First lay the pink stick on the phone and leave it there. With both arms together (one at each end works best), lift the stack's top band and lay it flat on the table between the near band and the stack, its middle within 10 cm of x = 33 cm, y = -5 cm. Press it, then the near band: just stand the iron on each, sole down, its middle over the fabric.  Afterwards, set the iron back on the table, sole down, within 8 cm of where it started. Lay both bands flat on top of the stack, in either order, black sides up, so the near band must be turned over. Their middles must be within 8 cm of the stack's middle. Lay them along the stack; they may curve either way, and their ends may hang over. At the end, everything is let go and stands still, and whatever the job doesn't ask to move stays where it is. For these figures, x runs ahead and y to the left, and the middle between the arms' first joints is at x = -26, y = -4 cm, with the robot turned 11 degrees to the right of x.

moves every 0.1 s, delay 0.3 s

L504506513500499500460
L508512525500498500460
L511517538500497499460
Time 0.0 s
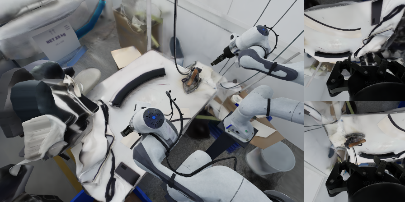C556 R606688458468589533428500431088e697641339 L474688336469589534426500433088e584641235

L513521546500497499475
L513522549500497498489
L509517539500498497500
L508516539500497497500
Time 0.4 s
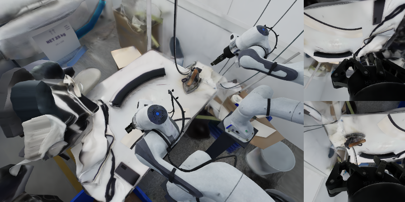C556 R606688458468589533428500431088e697641339 L476690342467589533427498432052e582639237

L508516540501497497500
L510515545501497497500
L509511539501497497500
L509512541501497497500
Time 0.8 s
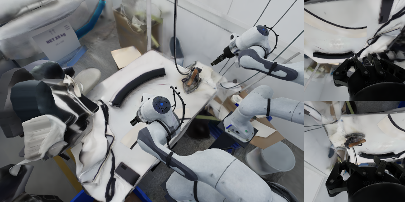C556 R606688458468589533428500431088e697641339 L479697353467589531428498430046e578633242

L509512544501497497500
L510515548501497497500
L508512541501497497500
L508513542501497497500
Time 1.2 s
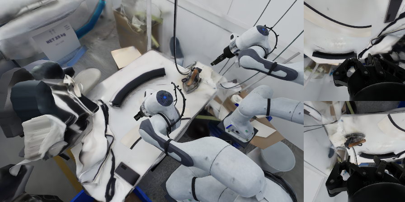C556 R606688458468589533428500431088e697641339 L482701363467589530430498429046e574627249

L508514544501497497500
L509515547501496497500
L506512539500497497500
L504513540500497498500
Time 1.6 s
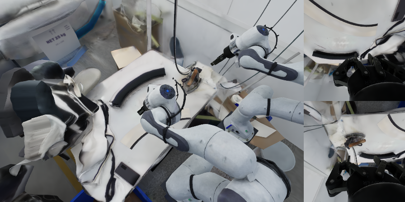C556 R606688458468589533428500431088e697641339 L486706373467590529431498427046e570622257

L502514542500496498500
L503516546500496499500
L501513539500497499500
L501514541500497500500
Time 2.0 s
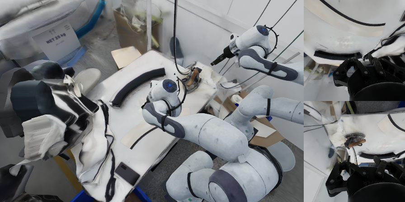C556 R606688458468589533428500431088e697641339 L490711384468590529433500426046e565618267

L500514542500497500500
L502516546499496500500
L501512539500497500500
L501513542500497499500
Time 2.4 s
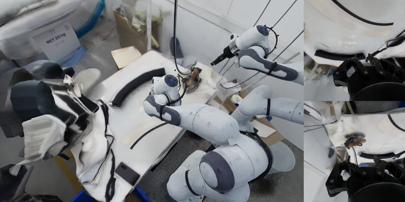C556 R606688458468589533428500431088e697641339 L494716394468591528435501424046e560616277

L501514544500497499500
L503516548500497500500
L502514541
L503515542500497498500
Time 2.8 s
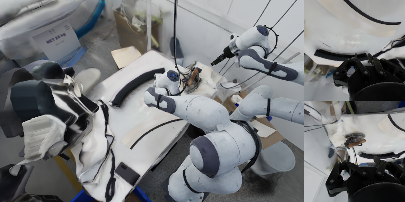C556 R606688458468589533428500431088e697641339 L497720404468591526437500422046e554615287

L503516543499497498500
L504517546499496499500
L503514540499497499500
L504515542499497498500
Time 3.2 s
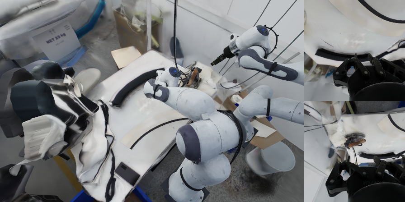C556 R606688458468589533428500431088e697641339 L499725415467591526438500421046e545616296

L505516544499497499500
L507518548499496499500
L507515541499497500500
L506516542499497499500
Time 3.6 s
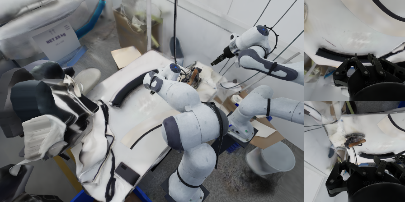C556 R606688458468589533428500431088e697641339 L502730425468591524440500420046e534619305

L504517544500497500500
L504518547500496501500
L503515540500497501500
L505517542499497501500
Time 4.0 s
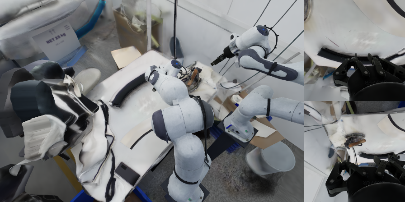C556 R606688458468589533428500431088e697641339 L506734436469592523442501418046e526624315

L505517544499496501500
L505518549500496501500
L503515542500497501500
L504517543500497501500
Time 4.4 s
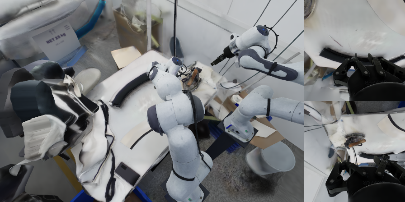C556 R606688458468589533428500431088e697641339 L509739446469593522444501417046e522631324

L503519543500496502500
L504520547500496502500
L503517540500497502500
L503521540500497502500
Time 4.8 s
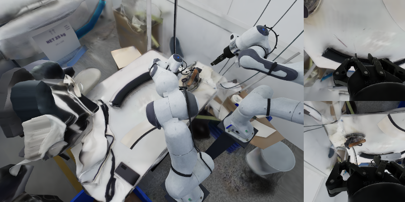C556 R606688458468589533428500431088e697641339 L512744456470593520446501416046e520639334

L502525540500497502500
L502527541500497502500
L503533541501497502500
L502535539501498503500
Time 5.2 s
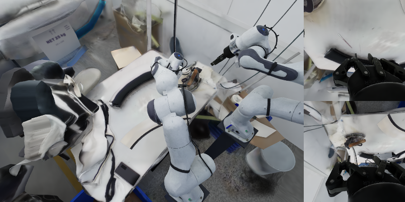C556 R606688458468589533428500431088e697641339 L515750466470593519448501415046e521648343

L501534534501498503500
L498524526500498503500
L497518522500498503500
L496513520501499503500
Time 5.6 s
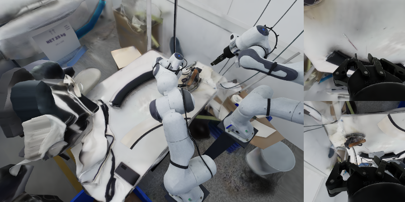C556 R606688458468589533428500431088e697641339 L517760475470594519449501414046e523660351

L495511518501500503500
L495511516501500503500
L495510514500500504500
L496508513500501504500
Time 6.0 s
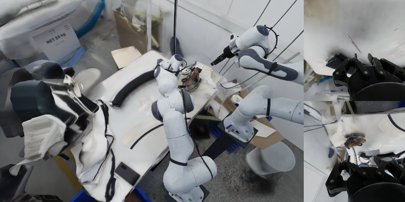C556 R606688458468589533428500431088e697641339 L518767480470594518450501413046e526669355

L496507512500501504500
L496506512500501503500
L495506511500501503500
L495505510500501503500
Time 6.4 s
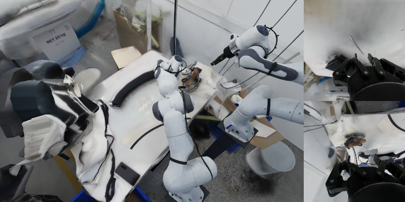C556 R606688458468589533428500431088e697641339 L519771482470594518451501413046e527673357

L495502508499502503500
L495500507499502504500
L495498506499502504500
L495498505500501503500
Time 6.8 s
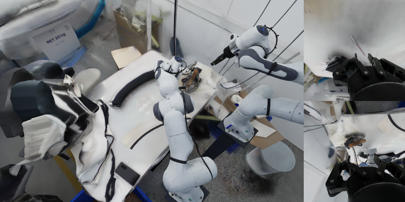C556 R606688458468589533428500431088e697641339 L519773483470594519451502413046e528676358

L494498505500501503500
L495498504500501503500
L496499503
L499500502
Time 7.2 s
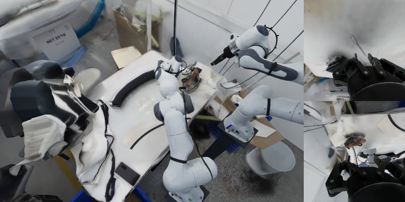C556 R606688458468589533428500431088e697641339 L519773484469593519451501413046e528678359

hold
hold
hold
hold
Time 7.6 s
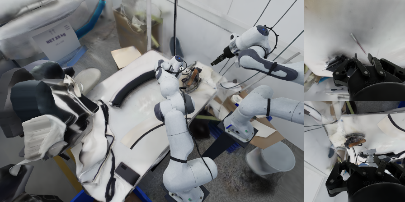C556 R606688458468589533428500431088e697641339 L518773485467593519450500413046e529679359

hold
L499502498499501499500
L499504498
L498507497499501498500
L498509496499501497500
L498510496499501496500
L499510497499501496500
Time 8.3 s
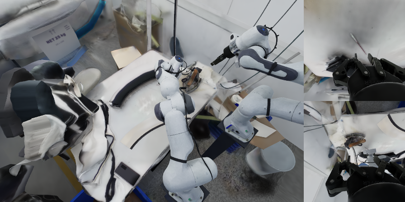C556 R606688458468589533428500431088e697641339 L518773485467593519450499414046e529679359

L500511498499501496500
L502510499500501496500
L503510500500500496500
L503510501501500496500
